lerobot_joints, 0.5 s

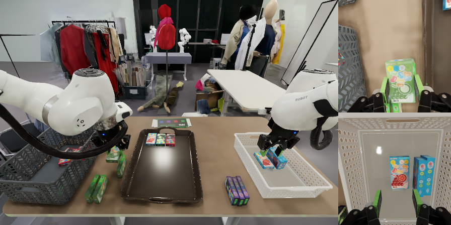R joints 1 -17 -1 -151 0 141 -1, 432 -412 78, 8 1 -100, 3 -100 0, 58. L joints -2 -15 -24 -148 2 143 -26, 424 219 88, 18 4 -98, -1 -100 -4, 45. Camera -17 0 532, 86 0 -51, 1 -100 0
{"right_j1.pos": 1.0, "right_j2.pos": -16.5, "right_j3.pos": -1.3, "right_j4.pos": -151.3, "right_j5.pos": 0.4, "right_j6.pos": 141.0, "right_j7.pos": -0.9, "right_grip.pos": 68, "left_j1.pos": -2.4, "left_j2.pos": -15.2, "left_j3.pos": -23.8, "left_j4.pos": -147.5, "left_j5.pos": 2.4, "left_j6.pos": 142.6, "left_j7.pos": -26.3, "left_grip.pos": 52}

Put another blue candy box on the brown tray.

{"right_j1.pos": 1.0, "right_j2.pos": -16.5, "right_j3.pos": -1.3, "right_j4.pos": -151.3, "right_j5.pos": 0.4, "right_j6.pos": 141.0, "right_j7.pos": -0.9, "right_grip.pos": 68, "left_j1.pos": -1.6, "left_j2.pos": -1.9, "left_j3.pos": -30.0, "left_j4.pos": -133.2, "left_j5.pos": 14.2, "left_j6.pos": 137.6, "left_j7.pos": -39.6, "left_grip.pos": 52}
